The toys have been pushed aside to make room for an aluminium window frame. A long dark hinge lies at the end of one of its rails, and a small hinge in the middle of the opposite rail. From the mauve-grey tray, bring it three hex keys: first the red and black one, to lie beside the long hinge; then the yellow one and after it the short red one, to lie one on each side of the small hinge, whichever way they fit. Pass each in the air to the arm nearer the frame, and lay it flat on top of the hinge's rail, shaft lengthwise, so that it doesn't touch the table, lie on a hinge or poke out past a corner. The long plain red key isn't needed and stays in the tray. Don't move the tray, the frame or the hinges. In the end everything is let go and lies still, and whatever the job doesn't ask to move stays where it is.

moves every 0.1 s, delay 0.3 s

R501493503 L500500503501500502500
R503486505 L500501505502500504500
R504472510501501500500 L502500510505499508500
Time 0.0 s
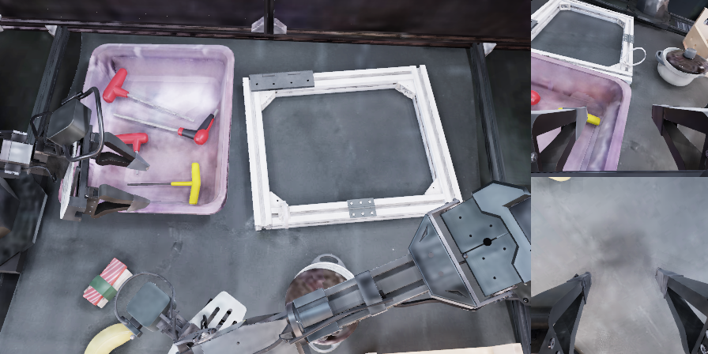C566 R474692263478596516559500581064 L456662318587549502484524596064

R504458513 L505497514507500509500
R504451517499506502500 L506495517508499510495
R505451519498510501500 L507494518508500511495
R507453521496512500500 L506494519507499511495
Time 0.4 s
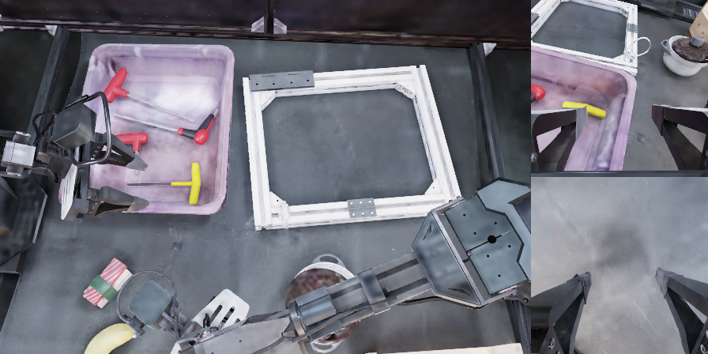C566 R476689264480596517559498581064 L456664319583556504483518597064

R509455522496513499500 L506495519505499511500
R509456525495513500494 L506494519505499511500
R510460527496512499494 L506494519506500511500
R512465531496512499494 L506494518506500511500
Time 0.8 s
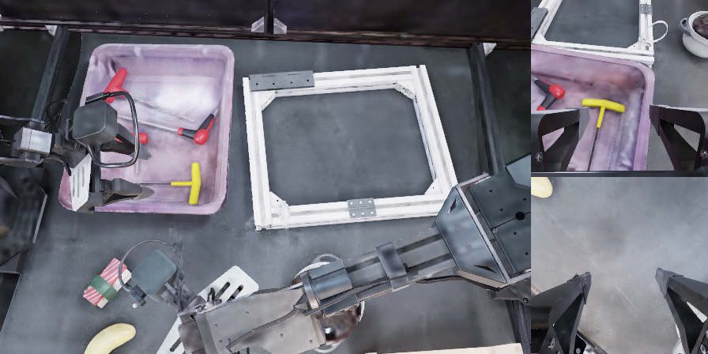C566 R479677270483597517566498575064 L456665324574567510483504599058

R515472534496512498500 L506494518506501511500
R517479536496511498500 L506494519505502512494
R519483538496511498500 L505493520505501512494
R519487538496511498495 L505494520504501512495
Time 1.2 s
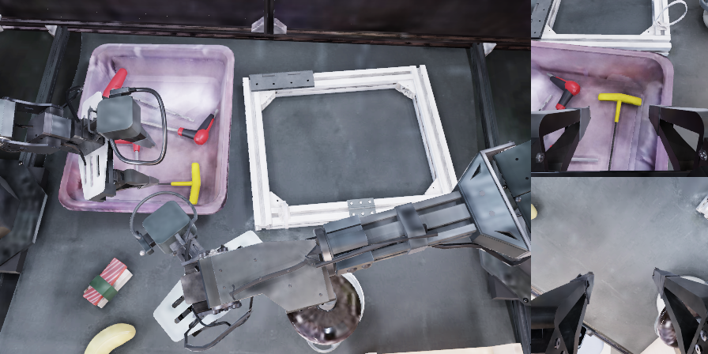C566 R484666279488598515576499565057 L457666329562577514485494599058

R519489538496511498495 L506494518503502512500
R519492538496511498495 L506495518503503512500
R519493537495511498500 L506495519502503511500
R519494538495511498500 L505495519502503511500
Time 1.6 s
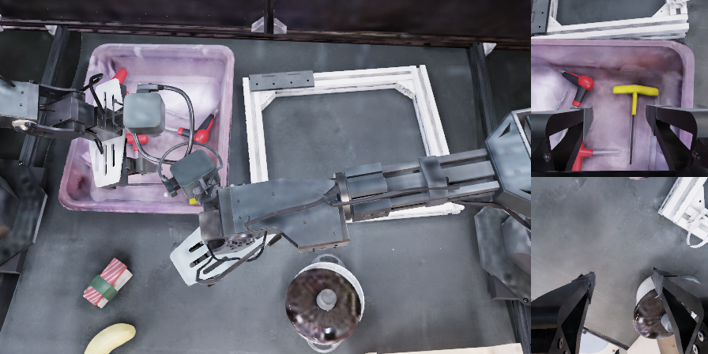C566 R490662292493599511584499555054 L458666335549585517492485598051

R519493538496510498500 L505495519501502511500
R519493538496510498495 L506496518500503511494
R519494537496510498495 L505497518500503511494
R519495537495510498495 L505498517499504511494
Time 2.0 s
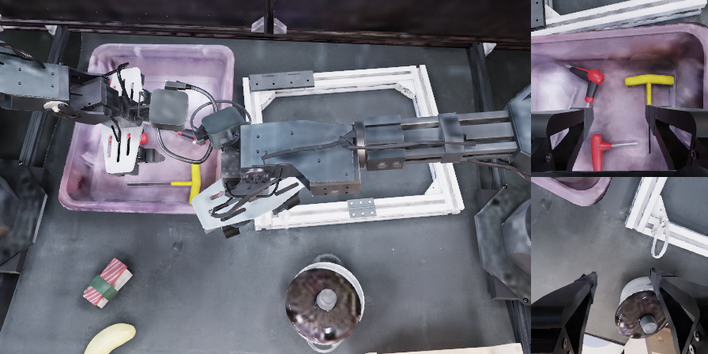C566 R497661305498600506590499543051 L459667340535592518501480598051

R519495537495510498500 L505498517499504511500
R520495538495510499500 L505499518498504511500
R519495538495510499500 L505499517498504510500
R520496537495510499495 L504499516497504510500
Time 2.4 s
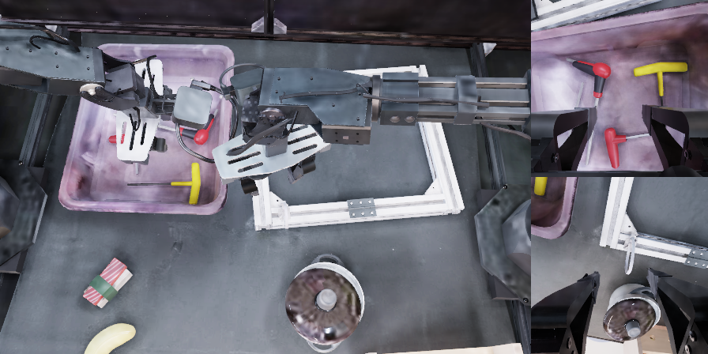C566 R504660317501600501595499532046 L460670344520597516512481597044

R520496537495510499495 L505499516496505510500
R520496537495510499495 L505501516496505510494
R519496537495511500500 L505501515496504509494
R519496537495510500500 L504502514495504509495
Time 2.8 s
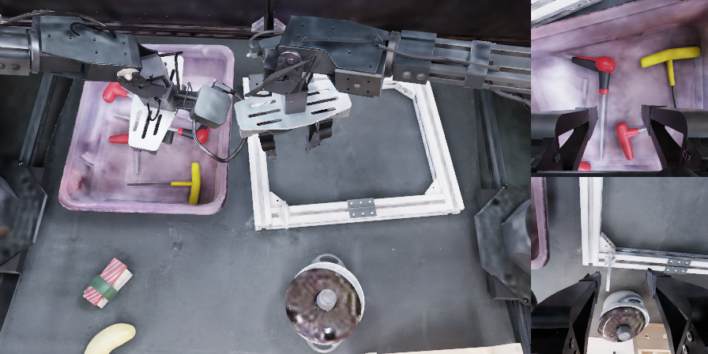C566 R511659330503600495598499521042 L460672349505599513522486597043

R518496534495509500500 L503501514495504508500
R513497523496507500500 L503498511496502505500
R509496519497506501495 L504499511
R507497516497504501495 L504501510
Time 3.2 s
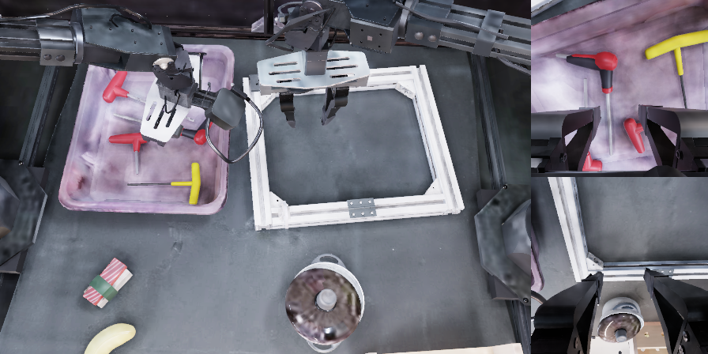C566 R518659343502599489600499509039 L461676352490599508532496595037

R507496517497504501500 L504501511
R506497517498504501500 L505499511500499497500
R504498514499503501500 L505497509500499497500
R503499512499503501500 L505496508501499497500
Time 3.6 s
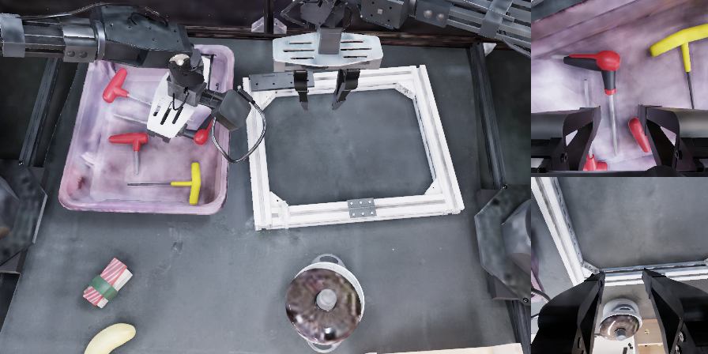C566 R522658350501599485600499502035 L461679355485599505534500594036

R502499510 L504496507501498497500
R501499510498502501500 L504495507501498497500
R501499510 L504495508501498497500
R502499511499502501500 L504496507
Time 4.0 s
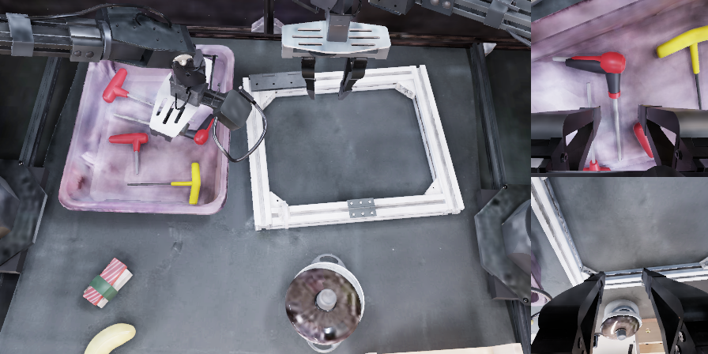C566 R525658354500599483600500498035 L461682356485599504534501594036

R501500508 L503495507
R499499505 L503493507
R498499503 L502492506
R498499503 L502491506
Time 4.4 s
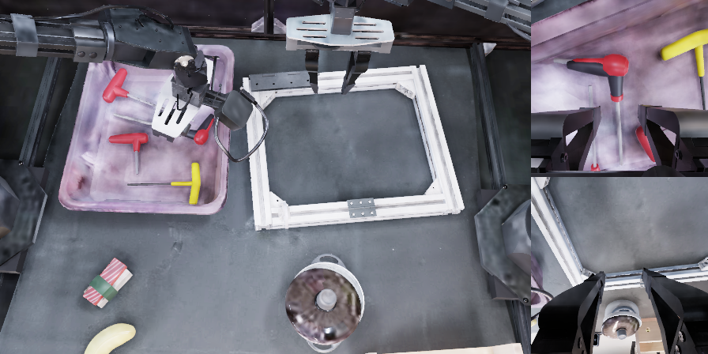C566 R526658356499598482600500496035 L462683357486599504534501594036

R498499502 L503491505
R497499502 L503491505
R498499502 L503492504
L503492502
L502493501
L501495501
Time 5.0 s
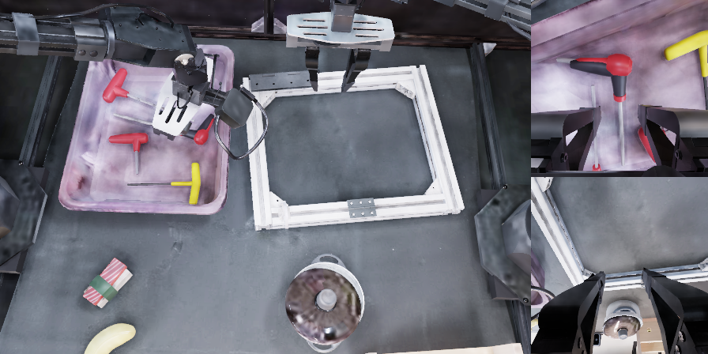C566 R526658357499598482600500496035 L462683357486599505533500594036

L501498500
hold
hold
hold
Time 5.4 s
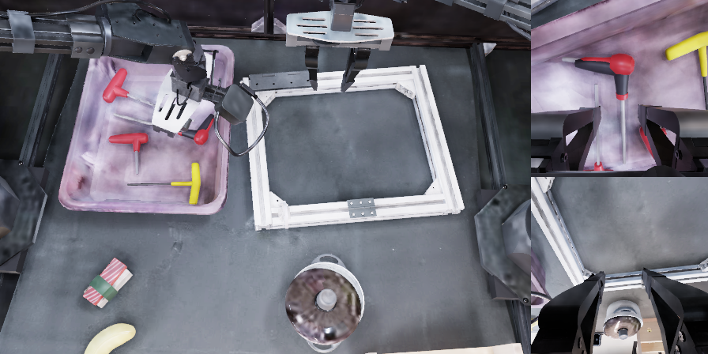C566 R526658357499598482600501496035 L462682358488599505533499594036

hold
L499503500
L499506500
L498507500
L497509500
L494512499
L493514498
L492516498499500503500
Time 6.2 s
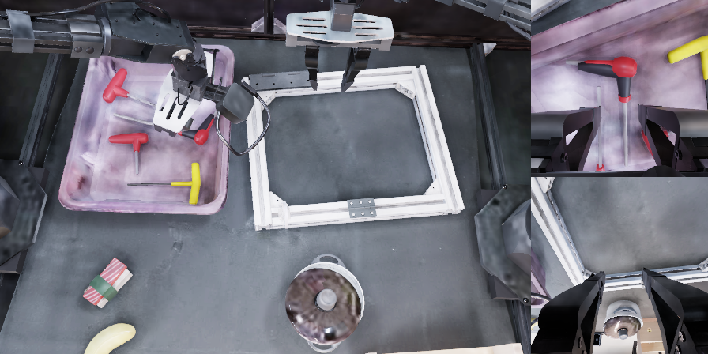C566 R526658357499598482600501496035 L463682358490599506533498594036

L493516498499500503500
L492517497498500503500
L492517497498500503500
L492518498499500503500
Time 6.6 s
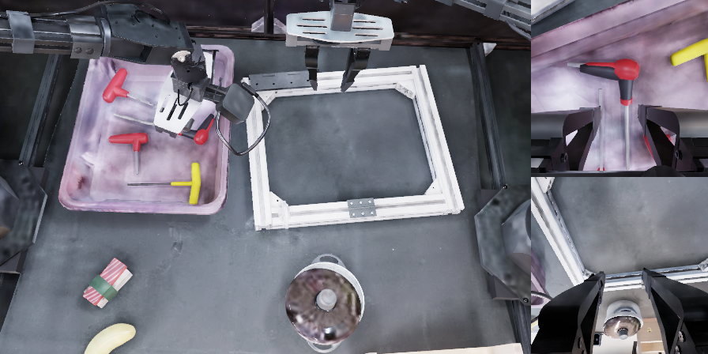C566 R526658357499598482600501496035 L464683359491599506533497594036

L492517497499500504500
L492518497499500504500
L492518496498500504500
L493518496498500503500
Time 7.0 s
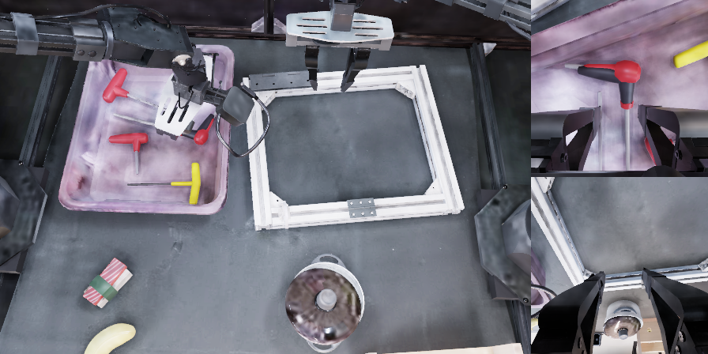C566 R526658357499598482600501496035 L464685359491599506533497594036

L493516497499500503500
L492516497499500503500
L492517496499500504500
L492516496499500503500
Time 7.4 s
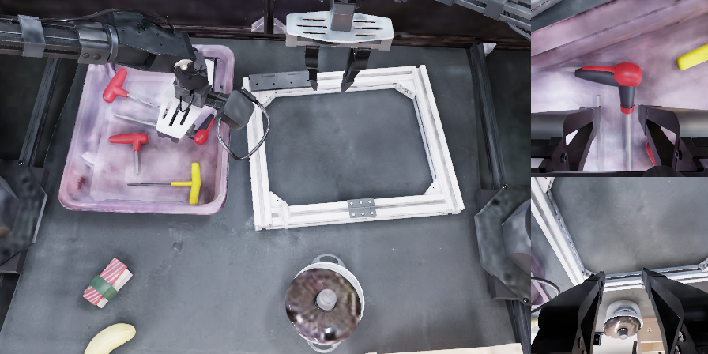C566 R526658357499598482600501496035 L464688359491599506533498594036

L492516496498500503500
L492516496498500503500
L492516497499500504500
L492516497499500503500
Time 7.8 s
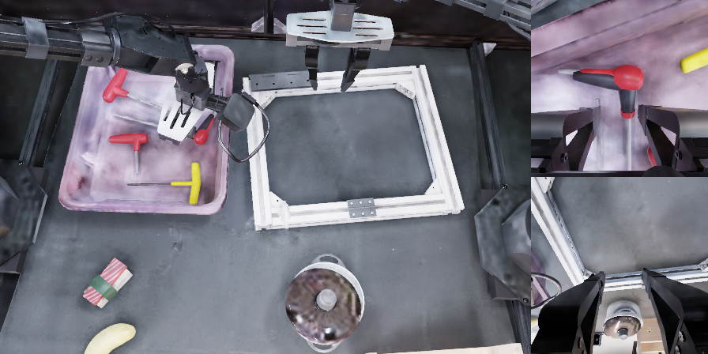C566 R526658357499598482600501496035 L464690359491599506533497594036

L492516496499500503500
L492515496498499503500
L492515496498500504500
L491516496498500504500
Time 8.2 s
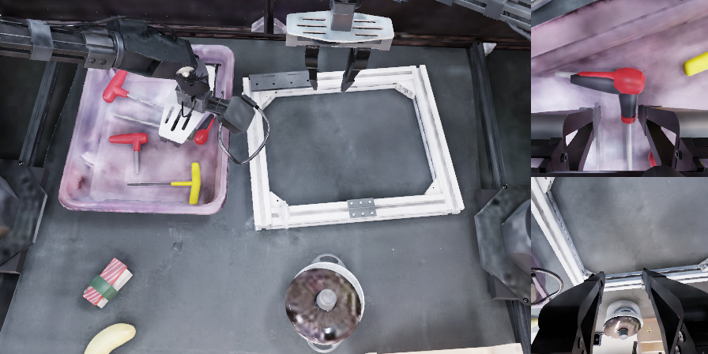C566 R526658357499598482600501496035 L464692359491599506534497594036

L492515497499499503500
L500500500500500500500
L500500500
hold
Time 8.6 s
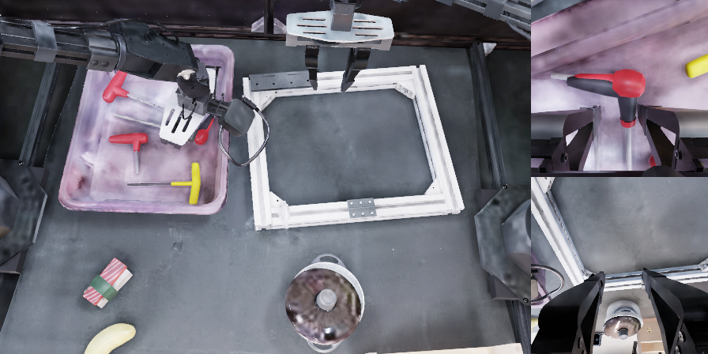C566 R526658357499598482600501496035 L464693359491599506534498594036

hold
hold
L498500498
L495500496499500502500
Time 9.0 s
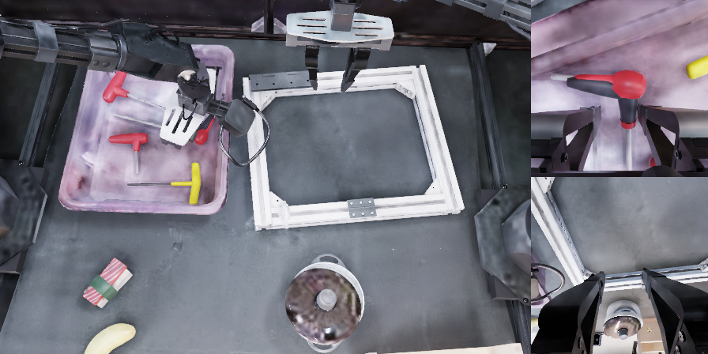C566 R526658357499598482600501496035 L464694359491599506533498594036

L492499495
L492500495
L494501495
L493504496
L495503496499500502494
L495503496499500502494
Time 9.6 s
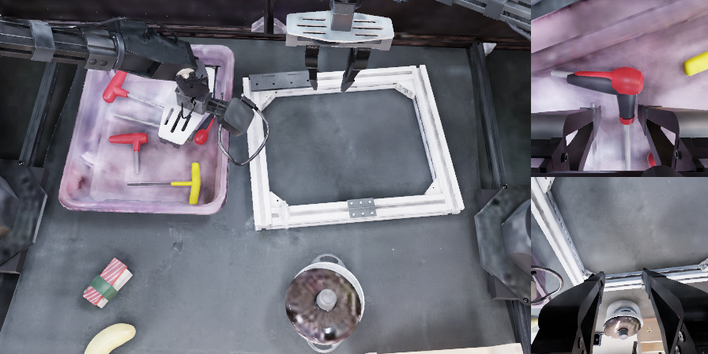C566 R526658357499598482600501496035 L463692359490599506533498594036

L495503497499500502466
L496503497499500502469
L497503498500500501483
L498503498500500501485
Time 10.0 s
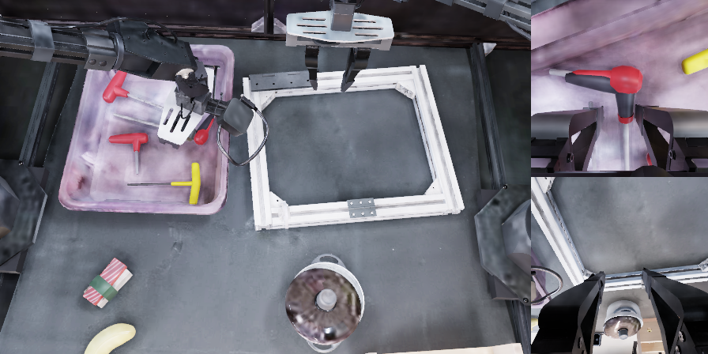C566 R526658357499598482600501496035 L463693358490599505533499594024

L497503498500500501485
L498502498499500501485
L498502499
L499503499
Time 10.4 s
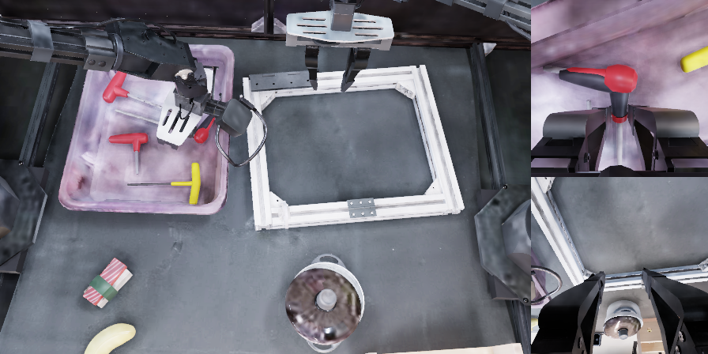C566 R526658357499598482600501496035 L462693358490599505533499594016

L499502499
L499502499
L499503499
L499502499
L499502499
L498502500
L499502500
L499503499
L499502500
hold
L499502500
L500502500
L499502500
L499492500
L499481500
L501466500
L506453503502501498490
L509447506503501496490
L513447504503505495490
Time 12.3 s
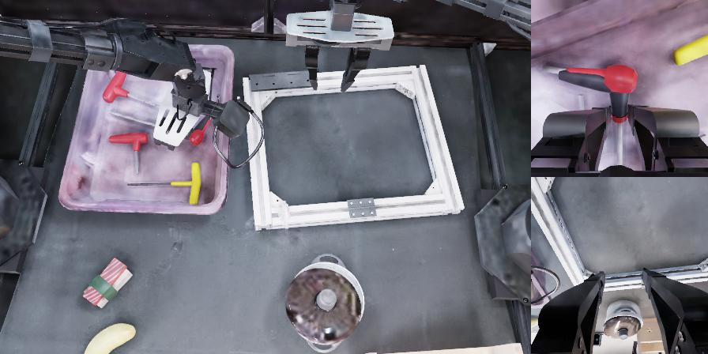C566 R526658357499598482600501496035 L460691357485599503532502595016

L515447501502510496490
L516456500502510496490
L519467498502514496490
L523476497502519495490
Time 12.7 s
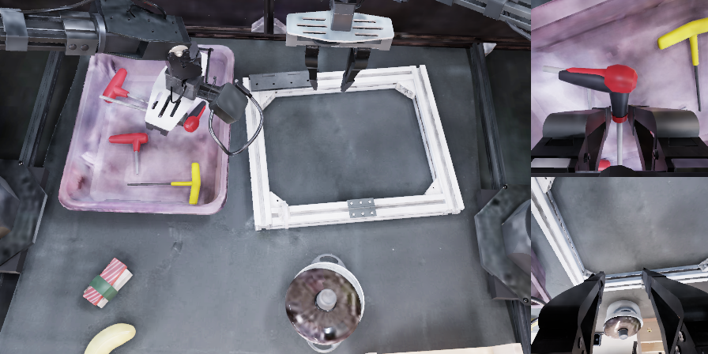C566 R526658357499598482600501496035 L460678357485599503534502594016

L525482495502523495490
L526485494502524495490
L525489495502524496490
L526491494502523496490
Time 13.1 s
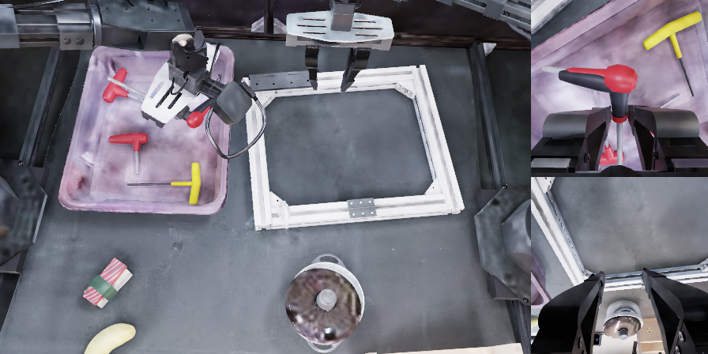C566 R526658357499598482600501496035 L464671355486599505551503586016

R493499502 L526492494502523497490
R486500503 L526492494502524497490
R480501504 L526492494502524497490
R477501503 L526492494501523496490
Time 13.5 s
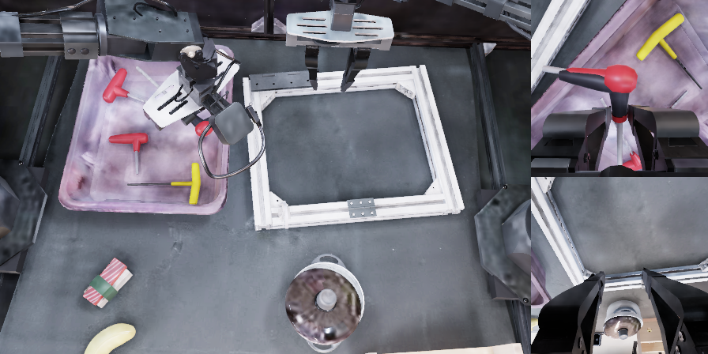C566 R526657357499598482600501496035 L470669351489599508573503568016

R476501501 L527492494501523496490
R476499501 L526491494501524496490
R476500500 L526491493501524497490
R476501499 L526491492501523497490
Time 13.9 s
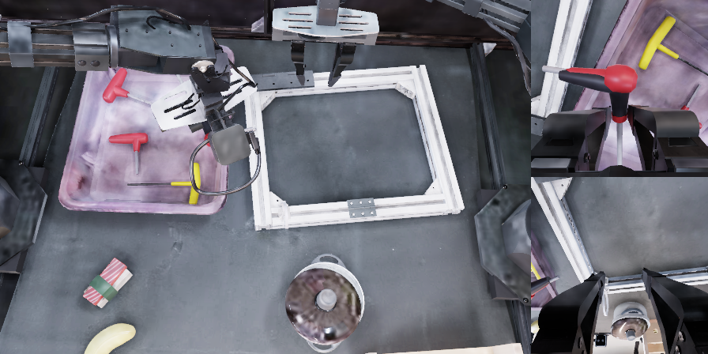C566 R520658360499598482600500495035 L476669348492599510590503544016

R476501498 L530492494502523496490
R476501496 L533492496502523496490
R477501496 L539491503501519496490
R477501495 L542491507501514497490
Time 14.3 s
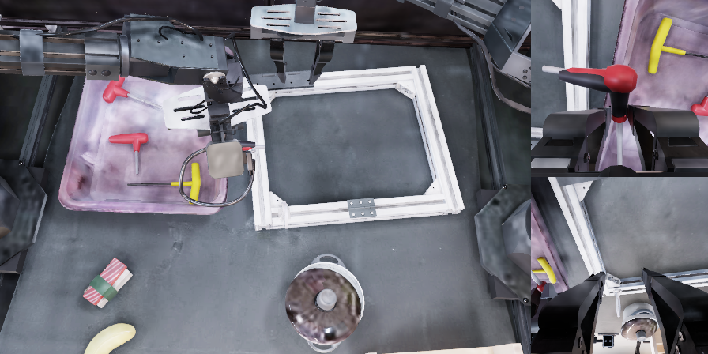C566 R512658361499598482600500495035 L482670345495599512599503517016

R484500495 L532490507501508497490
R484501495 L525490508501503497490
R481501494 L524489510501501496490
R486506492 L518490508501501497490
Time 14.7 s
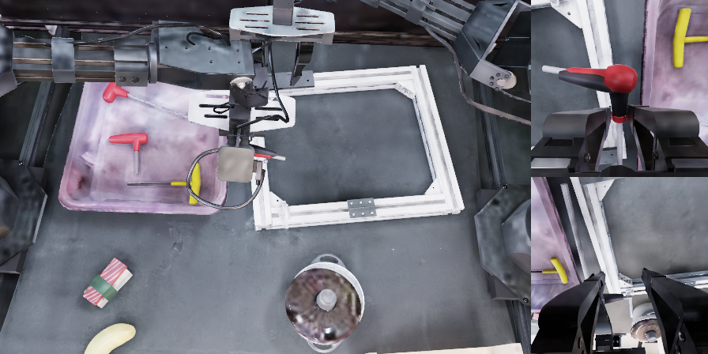C566 R505659361499598482600500496035 L493670344498599512600503495016

R492510490 L512489506501501497490
R496511491 L508490505501500497490
R499512492 L507488505501500496490
R500507493 L506489504501500497490
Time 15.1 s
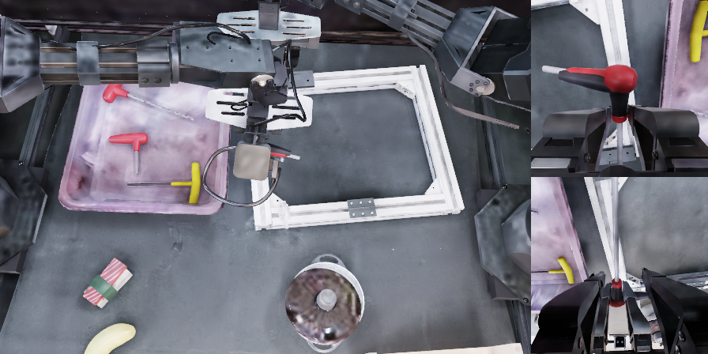C566 R500660360499598482600500496035 L498670345498599512600503493016

R499504493500500500492 L506489505501500496490
R500504494500500500492 L505490504501500497490
R500504494500500500494 L503493503
R501506494 L502494502
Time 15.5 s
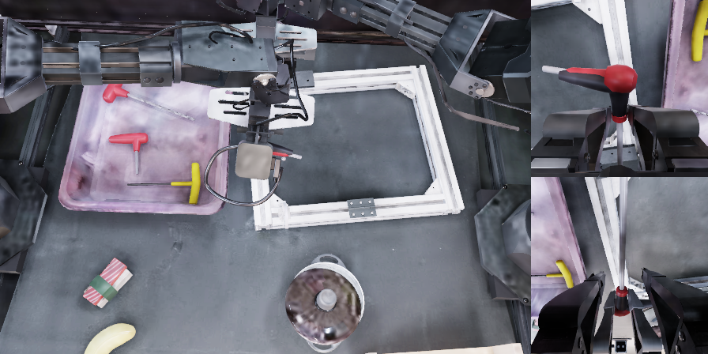C566 R500665358499598482600500496034 L499670345498599512600502493016

R500503494 L501495501
R500499495 L500496501
R500498495 L500496501
R500497495 L500497500
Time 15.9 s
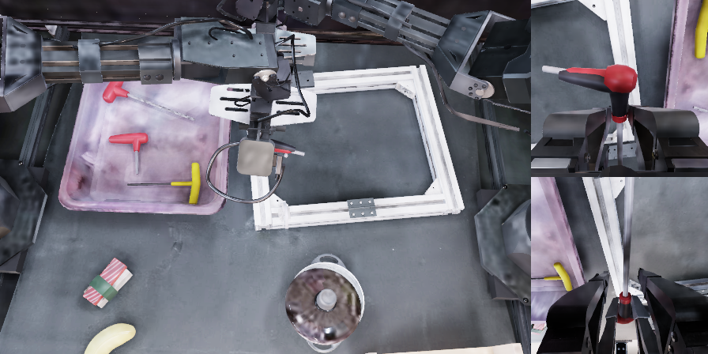C566 R500668358500598481600500495027 L500669346500599513600501493016

R499497495 L500498500
R500496495
R500496497
R500496499
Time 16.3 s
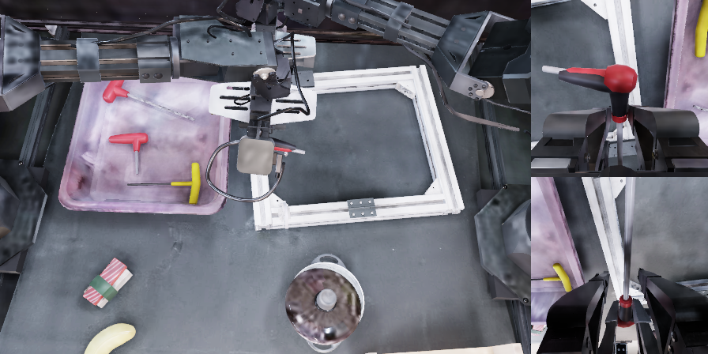C566 R500668357500598481600499495027 L500668346501599513600500493016

R500497499
R500498499
hold
hold
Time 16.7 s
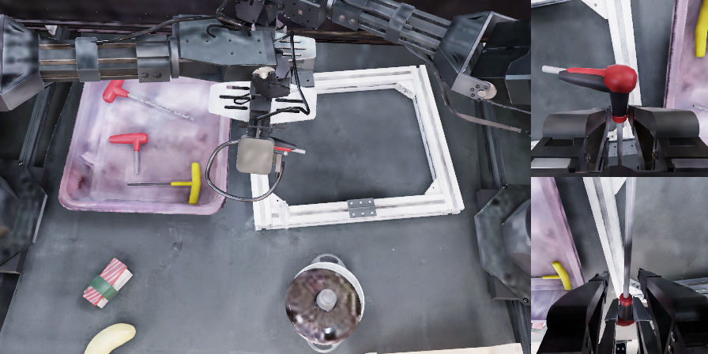C566 R500668356500598481600500496027 L500668346501599513600500493016

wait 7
R501502499500500500495
R503503497500500500495
R503503497
R502501497500500500476
R501500499500500500477
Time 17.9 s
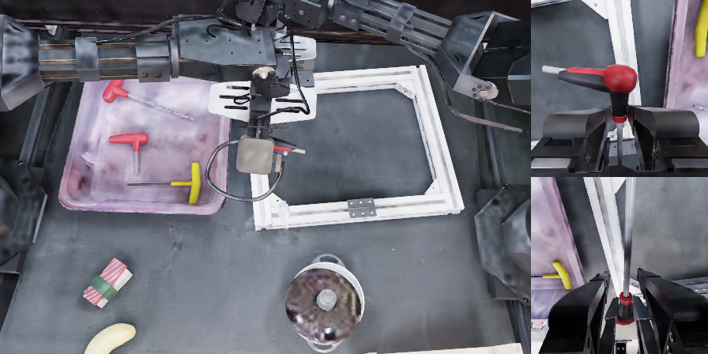C566 R500668356499598481600500496024 L500668346501599513600500493016

R501500499500500500489
R500500500500500500495
R500500500500500500495
R500500500500500500495
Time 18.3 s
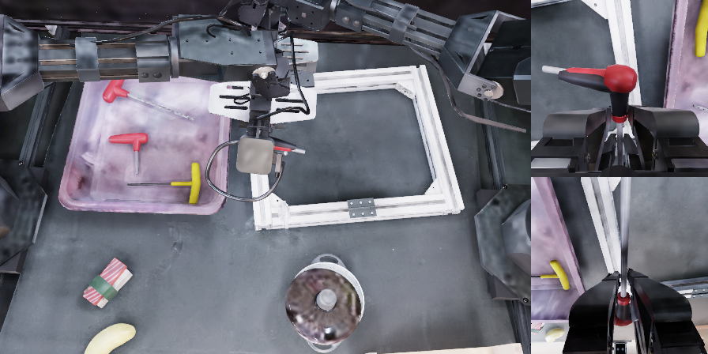C566 R500668355499598481600500495005 L500668346501599513600500493016

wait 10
L500500500500500500520
L500500500500500500520
L500500500500500500516
hold
hold
hold
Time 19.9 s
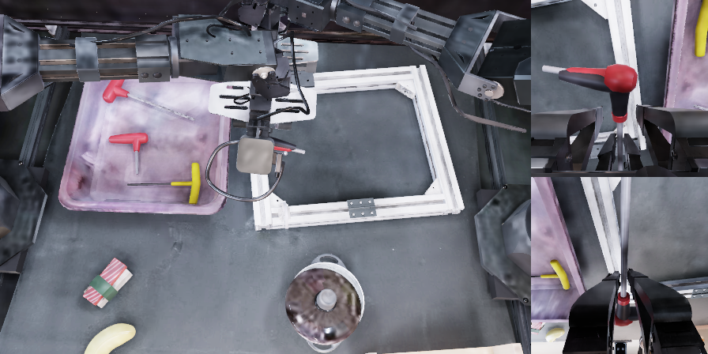C566 R500668355499598481600500495005 L500668346501599513600500493033

hold
L500489496
L500477494
L492471489
L484471486
R508500501 L474483482500496500500
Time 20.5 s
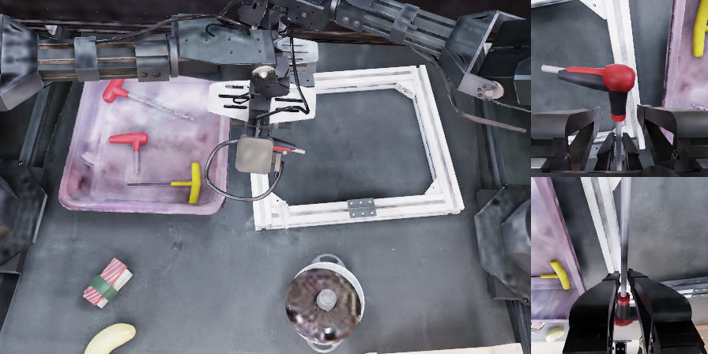C566 R500668355499598481600500495005 L499666346500599513600501493034

R515501500500499500495 L466497481499491501500
R527499505500494501495 L471506485499485501500
R535498509500489501495 L479509488499481501500
R537500515500484500495 L485511489499479501500
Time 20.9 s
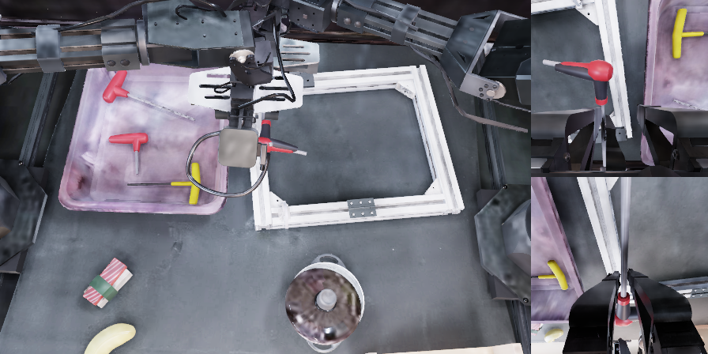C566 R502669355500598481600499496005 L493657344501599513600499498034

R533501517500481500495 L487511490499478501500
R528502517500479500495 L487512490498479501500
R524502516500478500495 L488512490498479501500
R522502517500478500495 L488512490498478501500
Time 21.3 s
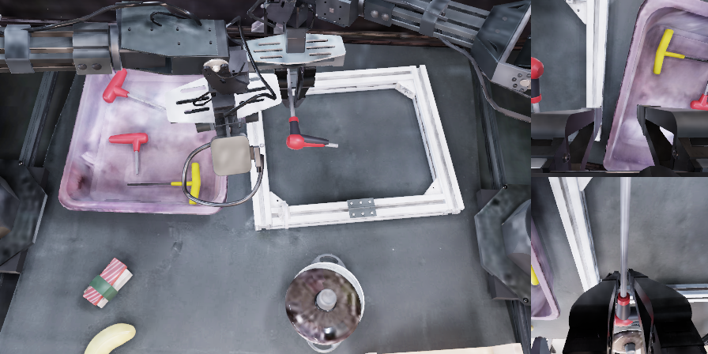C566 R513669357502598481599500512005 L485658341498599513597499523034

R521502517501478500495 L488512491499478501500
R522501518501478500495 L488511492499478500496
R522502517500477500495 L488512492499478500500
R522502518500478499495 L488512492499478501500
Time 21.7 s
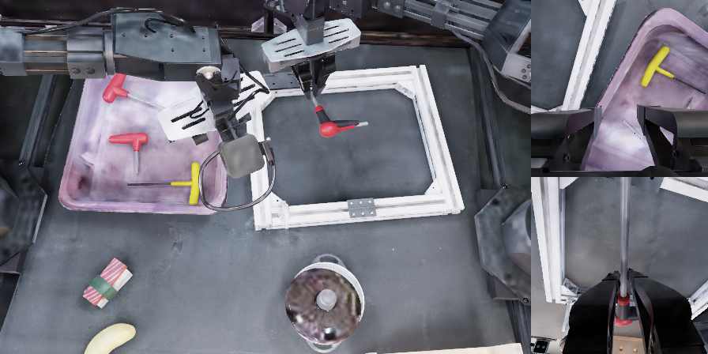C566 R521669362507598482592501539005 L481661340496599510587499549034

R522502518500478499495 L488512492499478501500
R522502518500478500495 L487512492499478501500
R522502517500478500495 L487511493499477500500
R522502518500478500495 L487512493499478500500
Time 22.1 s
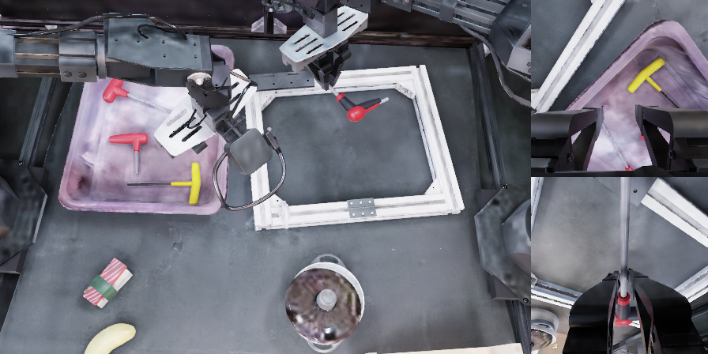C566 R528670368512598486577500564005 L477663338494599508570498572031

R521501518501478500495 L487512494499478500500
R521502517500478500495 L487512495499477500495
R522502518500478500495 L487512494499477501495
R522503518500478500495 L487512495499477500500
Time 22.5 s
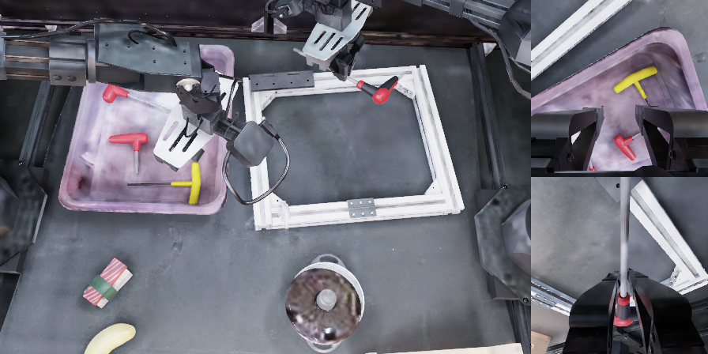C566 R536671373516598489555500584005 L472666336494600506547498588031

R522503518501478500495 L486514495499477500500
R522506517501478499495 L485524495499481501500
R520507516500479500495 L485531494499485501500
R515506511500486500495 L489527495499491501500
